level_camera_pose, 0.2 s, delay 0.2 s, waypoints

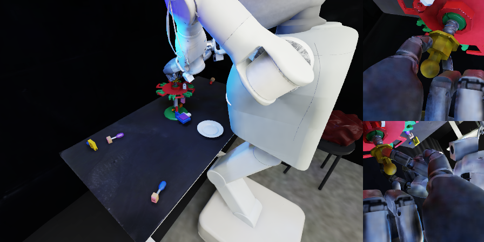R 46 318 873, -47 79 -38, 76 15 -63, 60, tips -54 -59 203, -53 -133 204, -26 -75 100, -5 -78 93, 13 -85 83. L -34 380 877, 5 87 50, -99 -1 13, 29, tips -43 78 196, -44 117 198, -25 77 99, -4 79 94, 15 84 84. Camera 622, 0 62 79, 100 0 0
R512580468453579462576515437060t500500500i500500500m500500500r500500500l500500500 L491595469505587550401499513029t500500500i500500500m500500500r500500500l500500500

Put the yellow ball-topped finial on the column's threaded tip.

R512579468452579462576515437063t500499500 L491597469505587550401499513000
